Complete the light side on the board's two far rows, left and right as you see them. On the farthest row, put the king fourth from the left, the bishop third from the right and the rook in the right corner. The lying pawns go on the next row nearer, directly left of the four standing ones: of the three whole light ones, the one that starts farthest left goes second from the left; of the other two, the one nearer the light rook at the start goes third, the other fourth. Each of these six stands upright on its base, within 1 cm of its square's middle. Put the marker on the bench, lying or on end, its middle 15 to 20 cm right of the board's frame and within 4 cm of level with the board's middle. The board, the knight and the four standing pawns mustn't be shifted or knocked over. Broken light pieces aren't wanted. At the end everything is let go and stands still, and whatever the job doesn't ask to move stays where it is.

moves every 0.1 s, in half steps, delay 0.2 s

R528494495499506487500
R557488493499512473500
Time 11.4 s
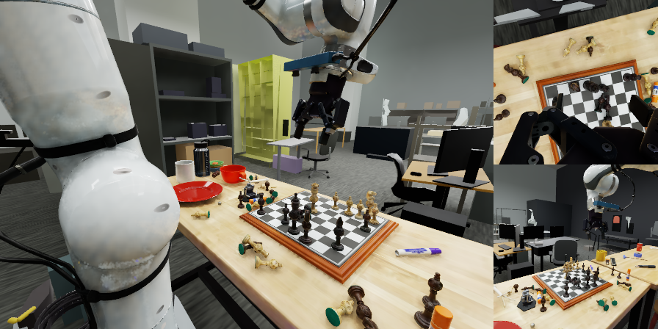C514 R537520375472595491457496590088e458443315

R582480488498518460500
R594474483498522455500
R595470478498524452500
R594470477497524450500
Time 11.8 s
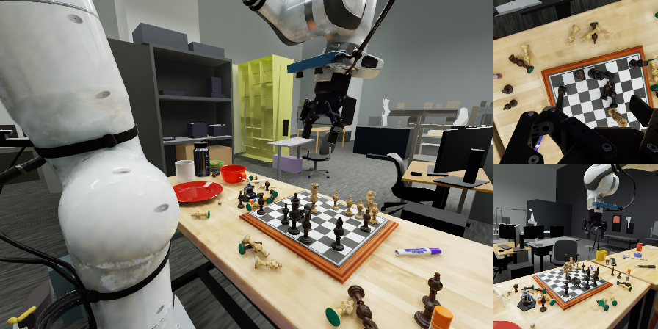C514 R545520376482598492462501592088e458443314

R586472477497522453500
R574478479497520459500
R560482482498518463500
R540488484498512474500
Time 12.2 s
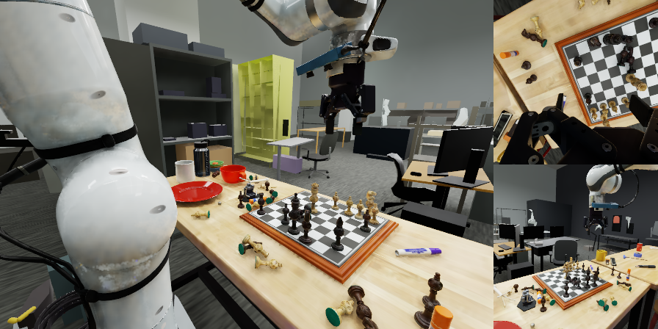C514 R558516374500600492472508596088e457443314

R530488485498510477500
R527488485498508480500
R527488485498508480500
R524490485499508482500
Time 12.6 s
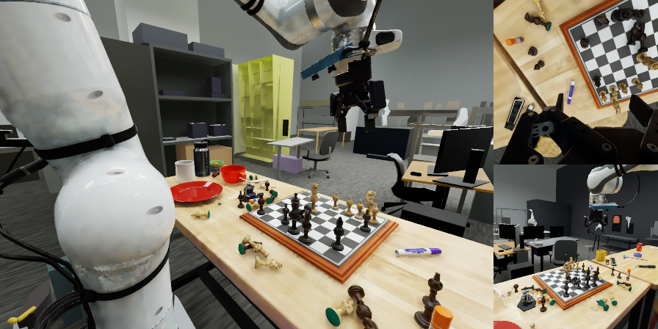C514 R565515373513599491479511597088e456443313

R523490486498508483500
R520490486499506484500
R519490488499506484500
R519490488499506484500
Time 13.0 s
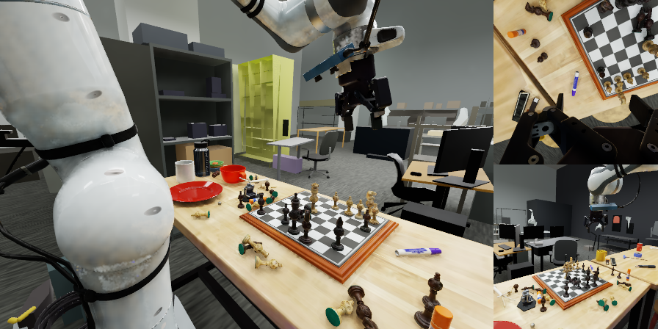C514 R570513372520598491484513598088e455443313

R513492488499506487500
R506494489499504490500
R503494489497502491500
R500494489499502493500
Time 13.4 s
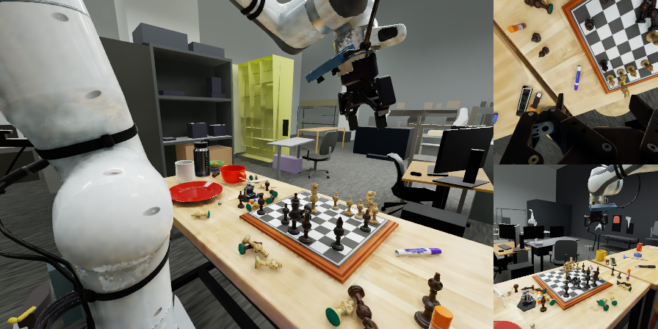C514 R572513372523597490486513598088e455443313

R500494489497502494500
R500496489497502494500
R499496490
R499498493
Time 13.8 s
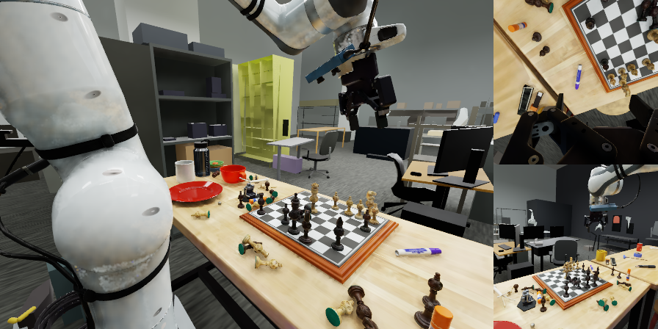C514 R573513372524596490487514598088e455443313

hold
hold
hold
hold
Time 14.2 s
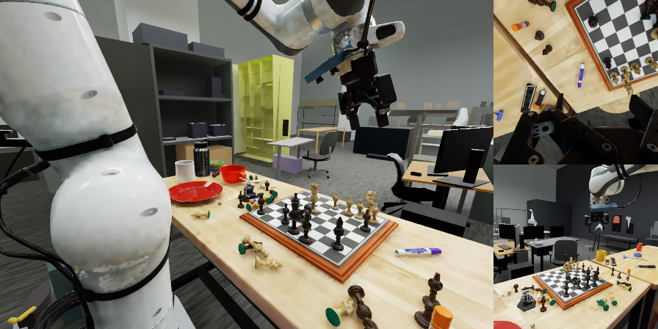C514 R572512370526596489488515598088e453443313

hold
R518524499501500501500
R535550497504500504500
R550572494504502507500
R548568496503502509500
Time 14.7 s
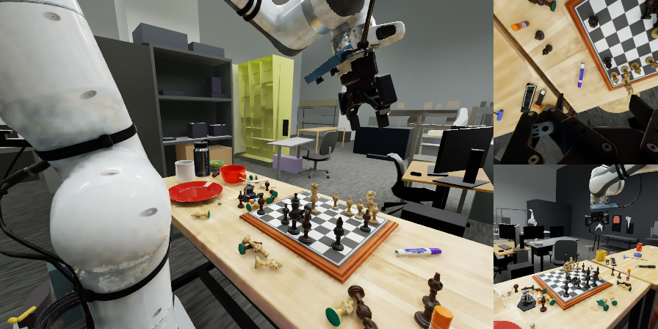C514 R573513370527596489488514598088e454443313

R552574500504500510489
R555576503505500511489
R558580503508500514492
R551566504508500514500
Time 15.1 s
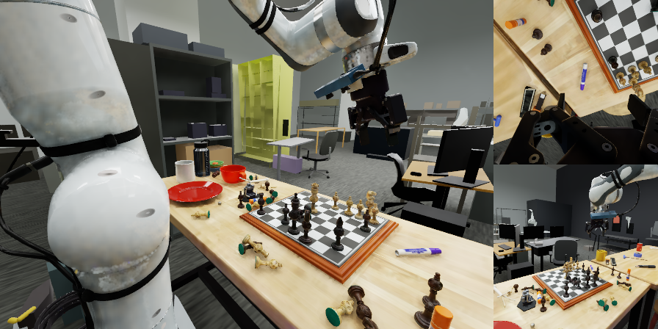C514 R579523368525596489490514599081e459444316

R555566506508500514474
R559566507509500516474
R565572510509502516478
R559562510510500513489
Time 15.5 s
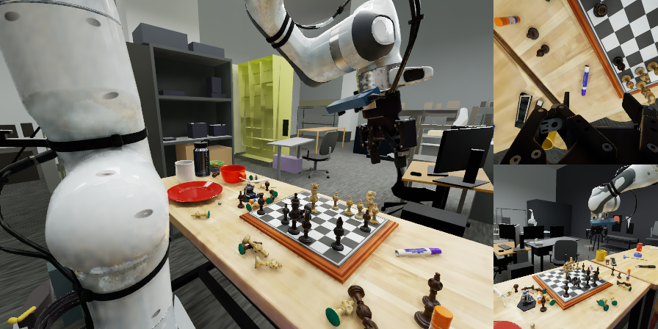C514 R584532366521597490491512599074e465444319

R562566510510500513483
R563570512509500516485
R566574509509502516484
R561562509508502514492
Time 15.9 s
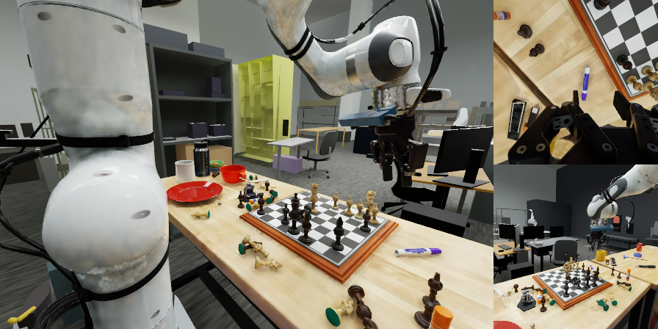C514 R591543365515599492492509599048e475447323

R565566510510500513500
R566570512510500513500
R570578510510500513500
R562566510508500512500
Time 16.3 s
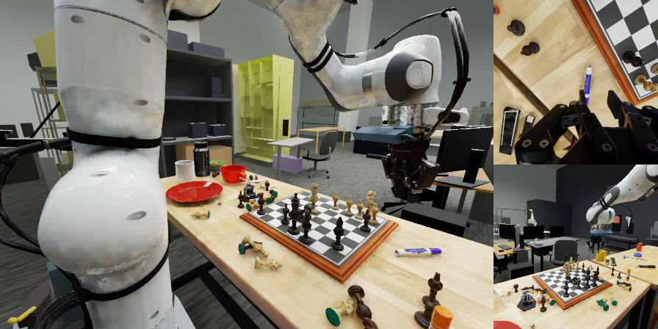C514 R597553364510599495494506600036e485450327

R562568510507500510500
R558566511507500510500
R556562513507500510500
R552556511507500507500
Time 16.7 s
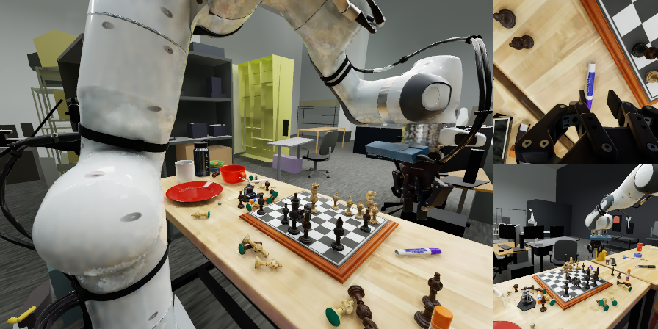C514 R604563363505600496495504600036e494455330

R548548513507498507500
R538536514506498506500
R531530515507498504500
R524526516507498504500
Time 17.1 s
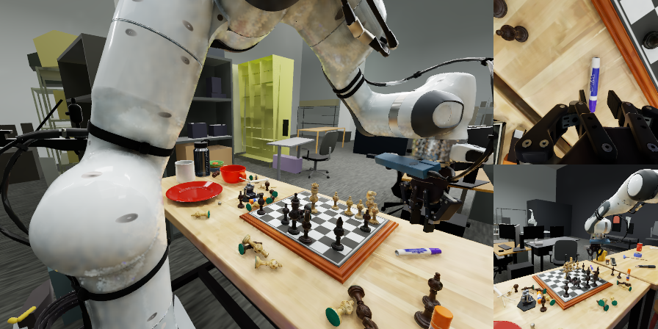C514 R609571362502600497496503600036e501460332

R519526517507498504500
R518526516506498503500
R518526516506496503500
R518526516506496503500
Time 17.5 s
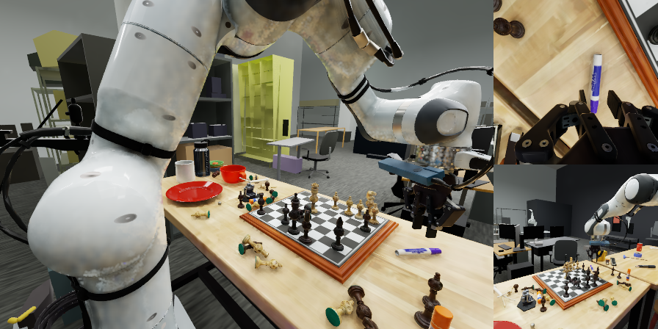C514 R610574362501600497497503600036e503462333

R518522516506498503500
R515516516506498503500
R515510516506498503500
R514506517506498503500
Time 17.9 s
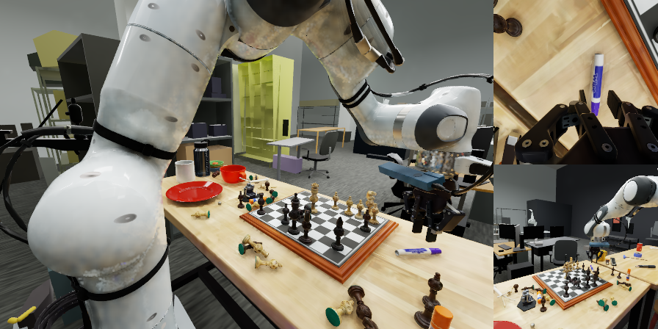C514 R611577362501600497497503600036e505463334

R512506516506498503500
R512506516506498503500
R510506513506498503500
R507506507
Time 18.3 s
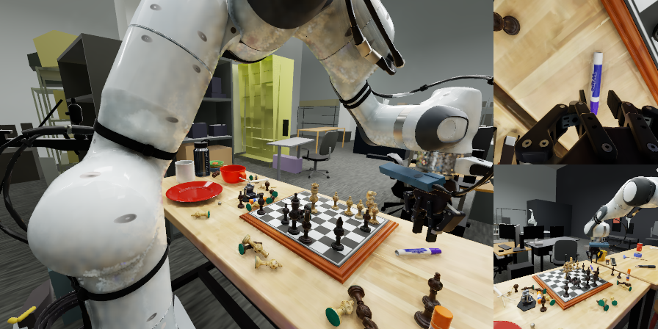C514 R611577363501600498497502600036e505464334

R501504501
hold
R494496497
R494494497
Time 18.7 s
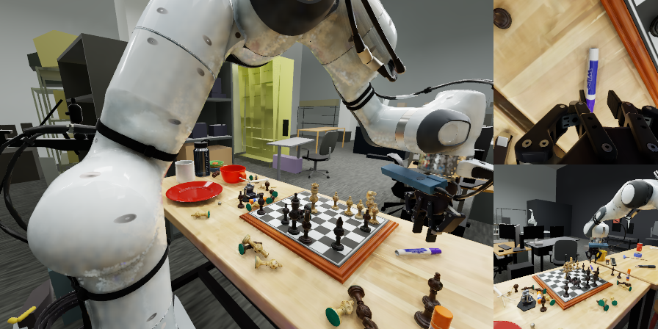C514 R613578364501600501496499600036e507465334

R496496498
R496496498
R496498498
R497498500
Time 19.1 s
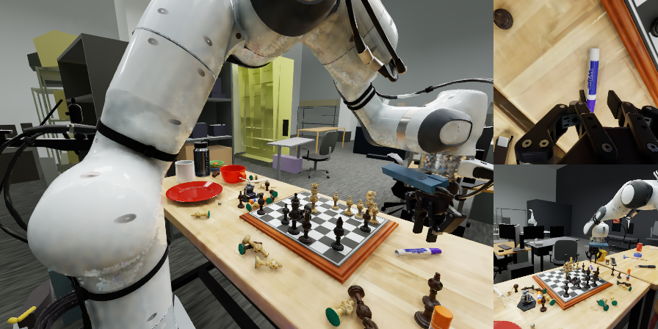C514 R613578364500600500496500600036e507465334

R497498500
R497498500
R499520501
R499536501
R499542501
R500550503499498499500
R504550504
R507548507
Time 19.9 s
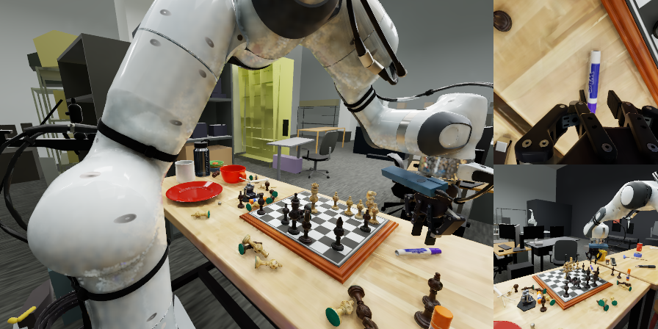C514 R613580364499600500496500600036e508466335

R507536507
R507532507
R505528509
R505530509
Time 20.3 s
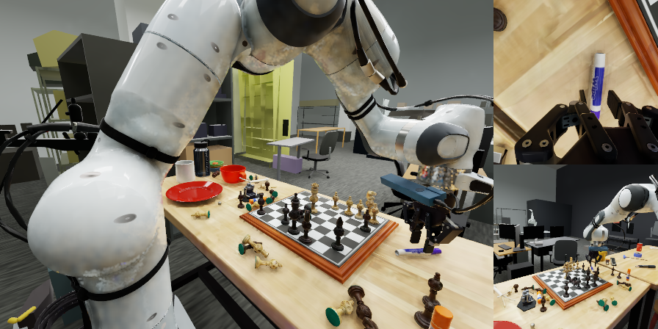C514 R612586364498600499495501600036e510468336

R505528509
R505530509
R505530509
R505526509
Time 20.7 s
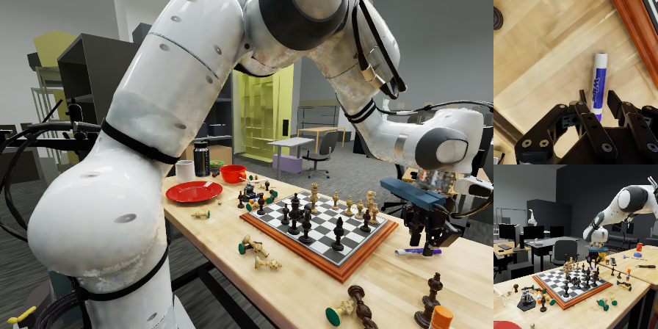C514 R612588364498600499495501600036e511469336

R505520509
R505516509
R504512510
R501512507
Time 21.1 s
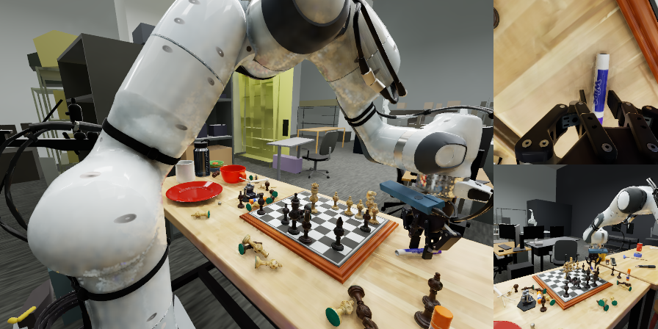C514 R613590364498600499495501600036e511470336

R498508504
R499504501
hold
R499500499500500500464
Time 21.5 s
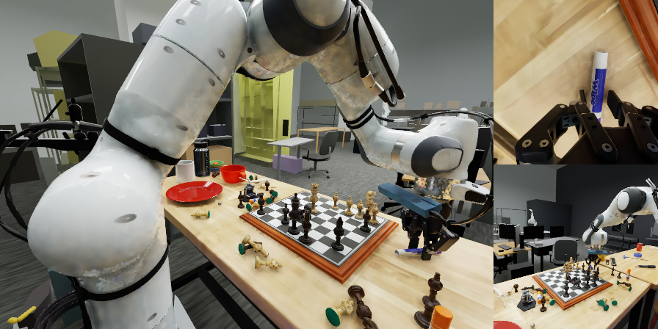C514 R613591365500600500495500600036e512470337

R499500499500500500464
R497500497500500500467
R497502494499500501478
R497502494499500501483
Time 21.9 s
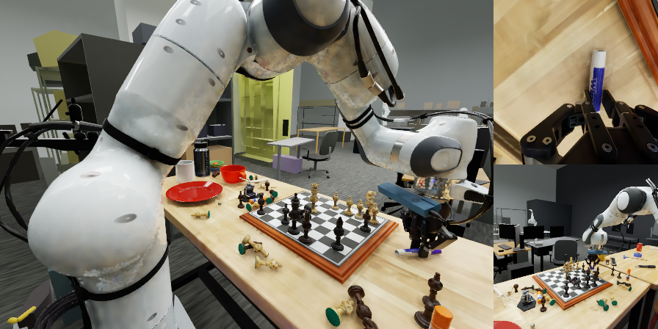C514 R613591365500600500495500600020e511470337

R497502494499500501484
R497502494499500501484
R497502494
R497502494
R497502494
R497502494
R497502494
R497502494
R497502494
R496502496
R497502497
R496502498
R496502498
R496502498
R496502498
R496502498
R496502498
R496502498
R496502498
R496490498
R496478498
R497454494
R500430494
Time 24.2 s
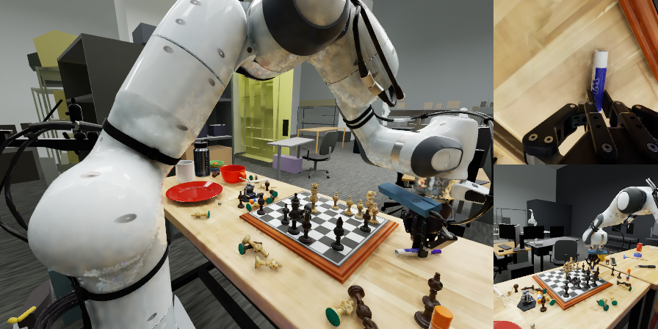C514 R613591365500600500495500600017e511470337

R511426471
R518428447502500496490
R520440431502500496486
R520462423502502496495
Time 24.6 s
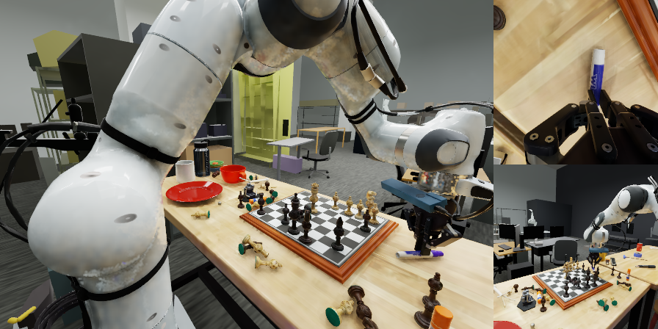C514 R613587361499600499496501600010e510469335

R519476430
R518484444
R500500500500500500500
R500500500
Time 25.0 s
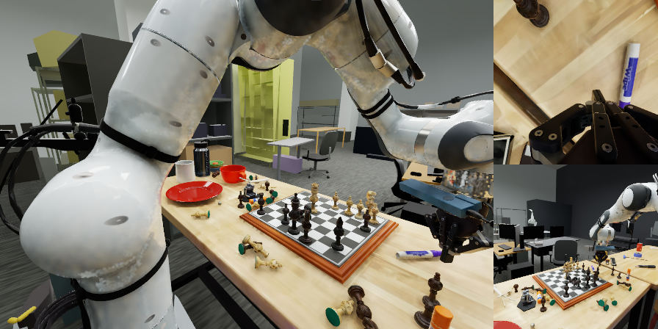C514 R615584348499600499497501600000e510467331

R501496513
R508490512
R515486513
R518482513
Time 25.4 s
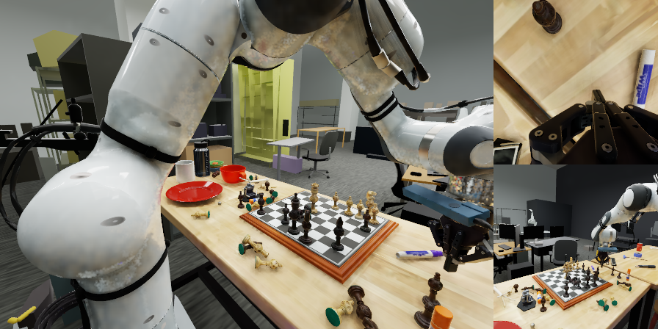C514 R613586345497600498498502600000e510467330

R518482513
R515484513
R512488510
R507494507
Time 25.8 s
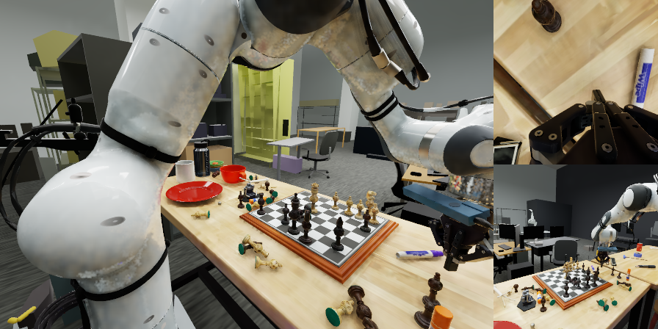C514 R614586345497600498497502600000e510467330

R503498503
hold
hold
hold
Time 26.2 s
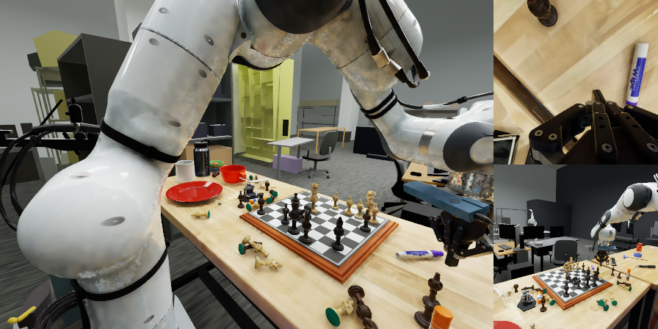C514 R615584347499600499497501600000e510467331

R495472538500500500531
R491442575502500496531
R489436587502498496532
R485444577501498499523
R483462552499500501513
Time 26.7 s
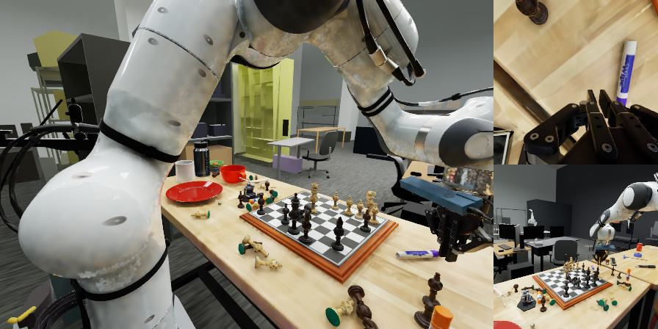C514 R616582350500600500497500600013e509466331

R485478528
R490488515
R490492512
R491492511498500504500
